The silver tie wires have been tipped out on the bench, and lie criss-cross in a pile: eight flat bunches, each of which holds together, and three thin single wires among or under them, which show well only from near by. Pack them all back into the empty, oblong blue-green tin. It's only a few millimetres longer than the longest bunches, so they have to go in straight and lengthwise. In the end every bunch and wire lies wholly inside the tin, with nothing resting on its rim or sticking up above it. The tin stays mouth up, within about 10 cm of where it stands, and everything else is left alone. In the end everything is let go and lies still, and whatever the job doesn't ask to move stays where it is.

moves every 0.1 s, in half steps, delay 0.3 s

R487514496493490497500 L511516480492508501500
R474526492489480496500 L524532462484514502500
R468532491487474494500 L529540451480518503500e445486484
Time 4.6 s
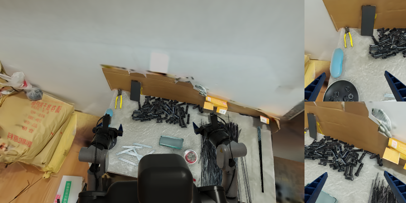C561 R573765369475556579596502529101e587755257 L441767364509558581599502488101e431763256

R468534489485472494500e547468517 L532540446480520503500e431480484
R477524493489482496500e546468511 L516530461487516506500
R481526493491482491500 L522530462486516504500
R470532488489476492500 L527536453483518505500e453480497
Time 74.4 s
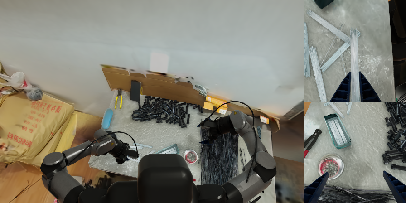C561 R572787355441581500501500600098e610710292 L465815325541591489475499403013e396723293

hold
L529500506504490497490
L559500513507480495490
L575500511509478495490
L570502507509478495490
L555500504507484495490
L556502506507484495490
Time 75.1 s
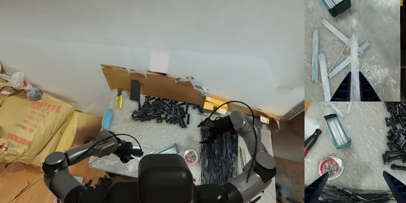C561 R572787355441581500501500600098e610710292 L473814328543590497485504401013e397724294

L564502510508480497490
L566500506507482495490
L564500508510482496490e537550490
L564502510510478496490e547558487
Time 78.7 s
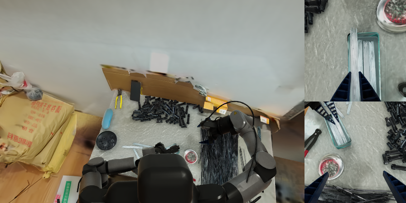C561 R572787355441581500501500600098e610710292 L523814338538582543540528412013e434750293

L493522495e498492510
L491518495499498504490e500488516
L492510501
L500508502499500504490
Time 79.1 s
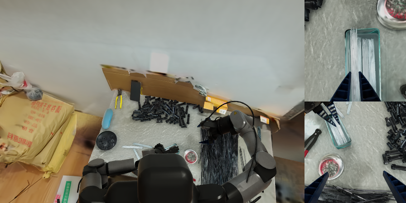C561 R572787355441581500501500600098e610710292 L522818337538582543541527413013e434751292

L502510500497498507490
L502510502495498509490
L504512499495498509490e524484525
L503510504497498509490e522480527
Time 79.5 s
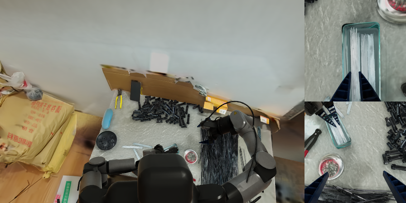C561 R572787355441581500501500600098e610710292 L521821337534584543541528413013e436749295

L503504504501500506514
L502500502500500502506
hold
hold
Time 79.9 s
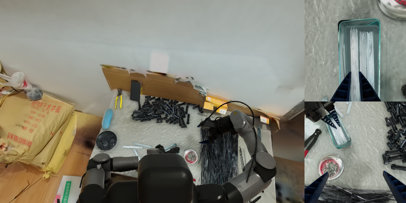C561 R572787355441581500501500600098e610710292 L521823337529586541540528413014e439748298

hold
hold
hold
hold
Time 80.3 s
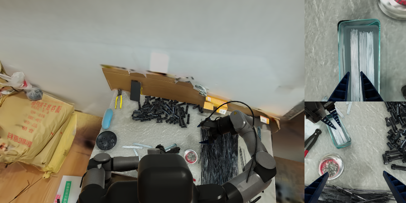C561 R572787355441581500501500600098e610710292 L521823337529586541540528413018e440747298

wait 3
L503474493
L504450487
L496454488497516494500
L477474493495530493500
L456490503495532495500
L462492500495536495500
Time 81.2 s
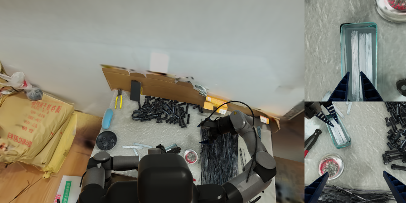C561 R572787355441581500501500600098e610710292 L522817335532587538536526410018e436745300

L457496499493536497500
L457496499491536497500
L456498501491536497500
L452500505494534499500
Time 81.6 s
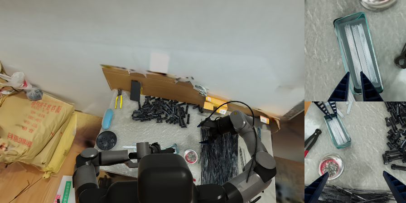C561 R572787355441581500501500600098e610710292 L514816334542587526515522404018e425739303

L452502503492534499500
L452500503492536499500
L450500506492534501500
L452500503492534501500
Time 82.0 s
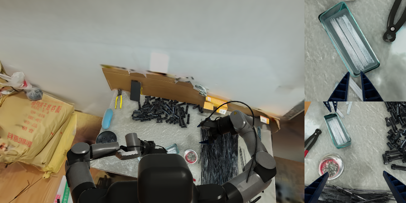C561 R572787355441581500501500600098e610710292 L506816333548587508488515402018e417729306

L454500501490534502500
L454500505490532502500
L462500504492532501500
L468498503494526501500
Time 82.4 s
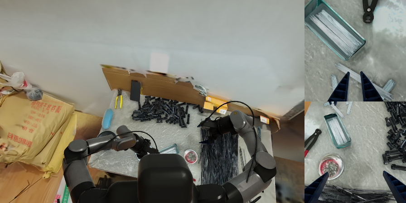C561 R572787355441581500501500600098e610710292 L495816333547587486458508410018e416725308

L476498502494520501500
L486500502496510503500
L490500502498508502500
L488500500498512500500
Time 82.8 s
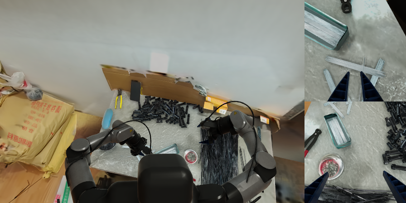C561 R572787355441581500501500600098e610710292 L489816333542587474441504419018e419725309

L486500500498512500500
L490498502498510500500
L490498502498510502500
L490500502498510502500
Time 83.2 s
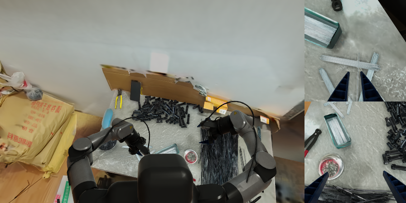C561 R572787355441581500501500600098e610710292 L485816332539586468434502425018e422725310

L490500500498508500500
L494500499
hold
hold
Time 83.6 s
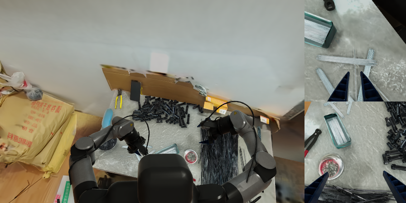C561 R572787355441581500501500600098e610710292 L483816332536586464429500430018e423725311

hold
L499520504503498504500
L499542508505498505500
L498548502
L497544496
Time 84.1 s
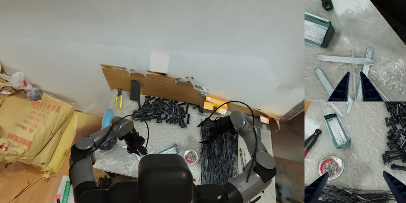C561 R572787355441581500501500600098e610710292 L483816333535587464429500430018e424726311

L497534496
L497526496
L498514498500500502482
L498508498500500502482
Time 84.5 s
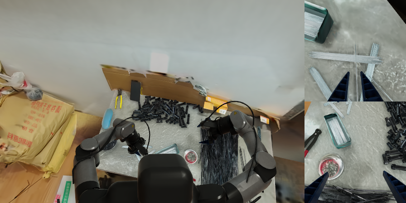C561 R572787355441581500501500600098e610710292 L483825334534588466429500429018e428729311

L498504498500500500494
L498502498
L498502498
L498502498
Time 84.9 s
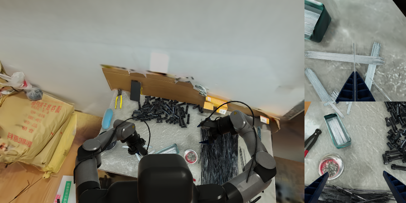C561 R572787355441581500501500600098e610710292 L483826334534588466429500430001e430730310

L498472498503500504500
L498440498507500507500
L527436504509488505500
L555450504507476503500
